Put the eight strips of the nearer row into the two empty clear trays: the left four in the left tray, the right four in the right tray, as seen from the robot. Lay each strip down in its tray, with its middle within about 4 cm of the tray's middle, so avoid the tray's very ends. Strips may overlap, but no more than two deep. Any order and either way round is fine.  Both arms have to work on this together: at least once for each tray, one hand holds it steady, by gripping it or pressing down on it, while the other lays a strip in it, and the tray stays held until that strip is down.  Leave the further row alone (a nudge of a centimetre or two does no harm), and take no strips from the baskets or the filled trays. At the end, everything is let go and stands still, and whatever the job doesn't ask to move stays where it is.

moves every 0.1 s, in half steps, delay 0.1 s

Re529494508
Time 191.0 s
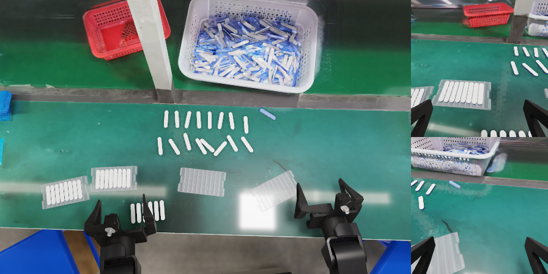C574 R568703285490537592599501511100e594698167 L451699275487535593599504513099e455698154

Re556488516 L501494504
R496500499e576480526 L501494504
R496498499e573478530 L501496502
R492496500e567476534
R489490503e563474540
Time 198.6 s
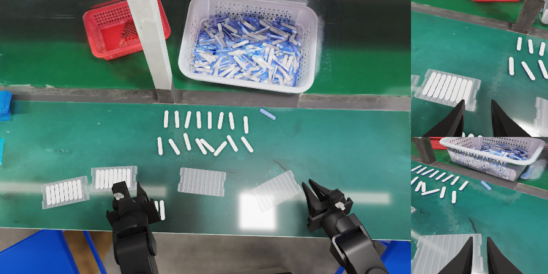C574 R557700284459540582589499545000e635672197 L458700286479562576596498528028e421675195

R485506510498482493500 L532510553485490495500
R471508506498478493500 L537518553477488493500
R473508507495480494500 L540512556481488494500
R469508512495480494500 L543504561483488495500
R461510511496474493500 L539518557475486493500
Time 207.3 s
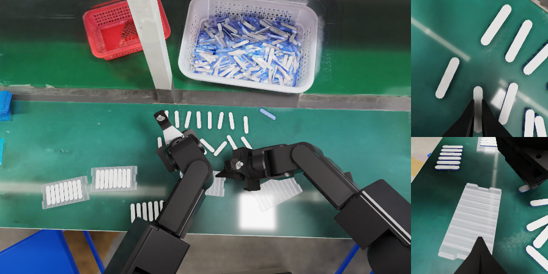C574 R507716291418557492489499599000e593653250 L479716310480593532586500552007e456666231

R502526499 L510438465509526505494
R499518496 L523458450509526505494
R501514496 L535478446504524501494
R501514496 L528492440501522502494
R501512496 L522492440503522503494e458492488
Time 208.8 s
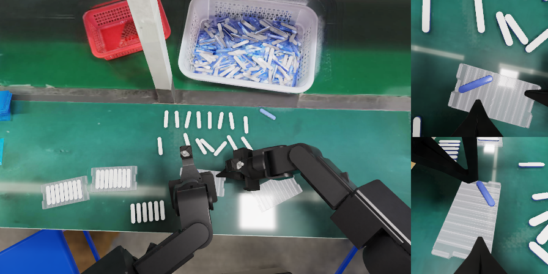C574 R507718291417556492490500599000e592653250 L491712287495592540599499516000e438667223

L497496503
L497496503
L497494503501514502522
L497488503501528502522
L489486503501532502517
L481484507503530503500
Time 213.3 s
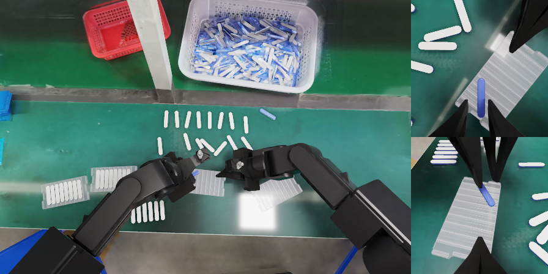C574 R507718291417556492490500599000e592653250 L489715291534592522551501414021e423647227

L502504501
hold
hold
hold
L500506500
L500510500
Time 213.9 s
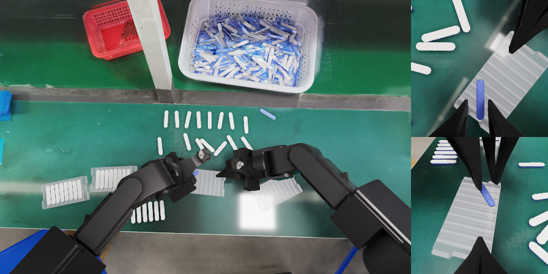C574 R507718291417556492490500599000e592653250 L489715292533592522551502414021e423647227

L501514498
L503514497498498499500
L501514498
L502512499
L500510500
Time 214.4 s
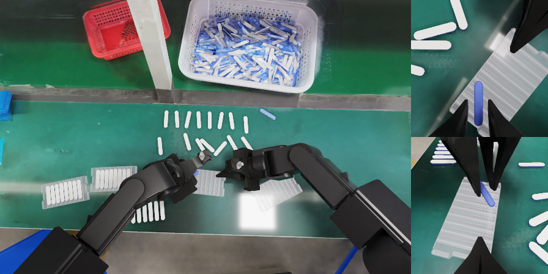C574 R507718291417556492490500599000e592653250 L490719291534592521552501414021e424648227

L500510500
L500510500
L498510499
L500500500
L500500500
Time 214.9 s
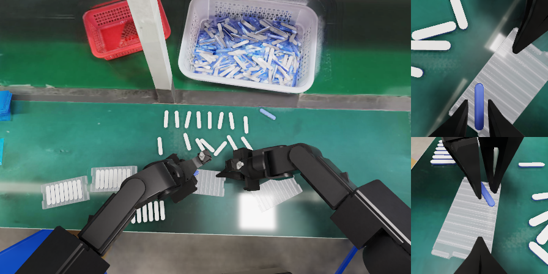C574 R507718291417556492490500599000e592653250 L490719291534592521552501414021e424649227

L500498500
L500496500
L500494500
L500492500
L500490500
L500488500
L499490502
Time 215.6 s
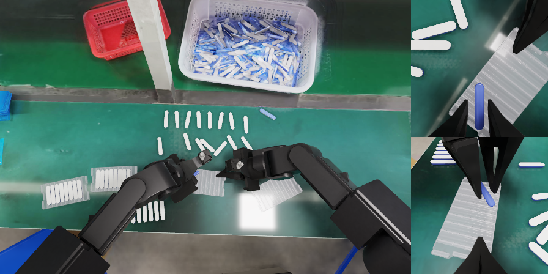C574 R507718291417556492490500599000e592653250 L490719291533592521552501414021e425649227

L498490501
L498488501
L499488502501500498486
L499488502501500498486
L499488504502500499495
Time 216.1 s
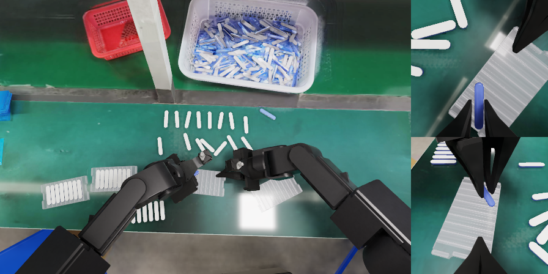C574 R507718291417556492490500599000e592653250 L490719291533592521552501414008e425649227

L497490503
L498490501
L498490501
L500490500
L500490500
L500490500
L500490500
L500490500
L499492502
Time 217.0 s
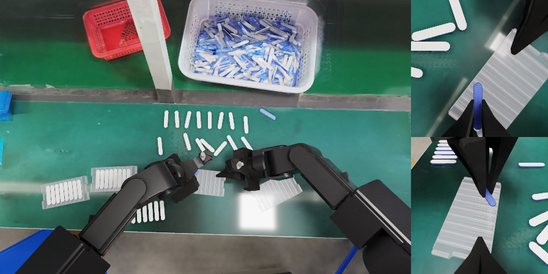C574 R507718291417556492490500599000e592653250 L491719291534592521551501414008e424649227

L498494501
L498496501
L498496501
L495496503
L495496503
L495496503
L495498503
L495498503
L496498501
L495498503
L496498501
L496498501
L496498501
L495498503
L495498503
L496500501
L496500501
L496500501
L496498501
L496490501500486500500
L494484500500472500500
L502480492499468496500
L506484487497470495500
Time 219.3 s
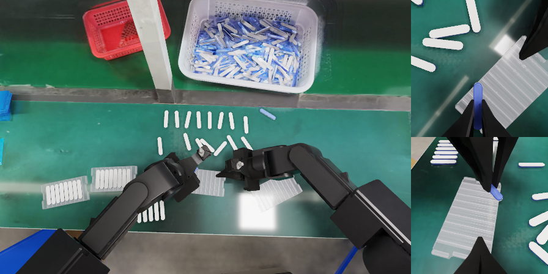C574 R507718291417556492490500599000e592653250 L489716292528592527565503424008e423650226

L508486488499470496500
L504484493501470496500
L505488489501470496500
L503490490501470498500
L509492490499472498500
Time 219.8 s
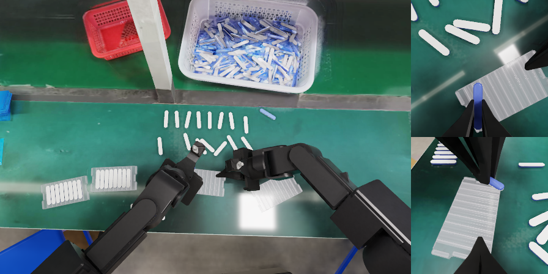C574 R507718291417556492490500599000e592653250 L488713291520592534585502447008e423655222

L511492493501470498500
L517492492501470496500
L527494487500474494500
L524496490501472496500
L519496493501470496500
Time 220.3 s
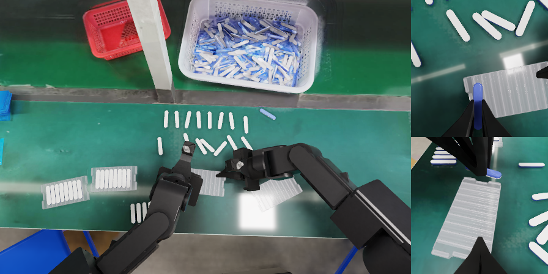C574 R507718291417556492490500599000e592653250 L486712290508592539597502475008e426660220

L521498494501472496500
L519500493501472496500
L519500493499470496500
L519502493499470498500
L518502497501470498500
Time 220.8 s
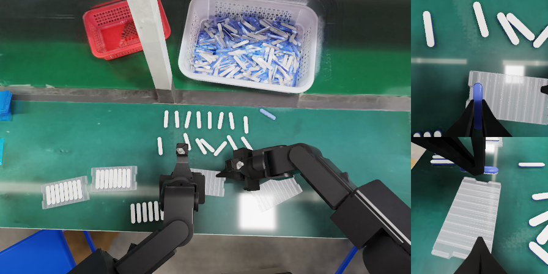C574 R507718291417556492490500599000e592653250 L487712288497591541600502505008e433664221

L515506498499470498500
L511520497496484499500
L511528499
L503528497
L505524497
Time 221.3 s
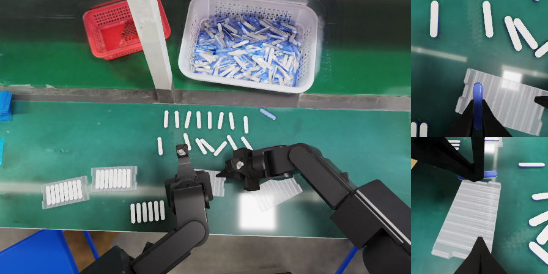C574 R507718291417556492490500599000e592653250 L488714288492591540599501517008e438667222

L508516500
L510518501
L508520500
L507522496
L507516496
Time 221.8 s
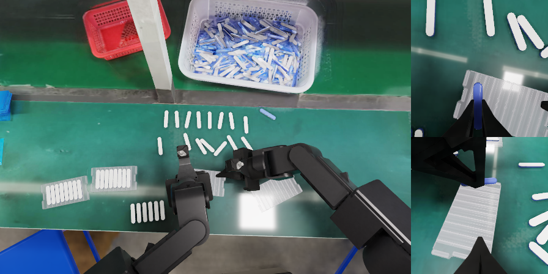C574 R507718291417556492490500599000e592653250 L488716288492591541599501517008e439668222

L507510498
L508506500
L509506498
L509506498
L509506498
L509506498
L509506498
L507506498
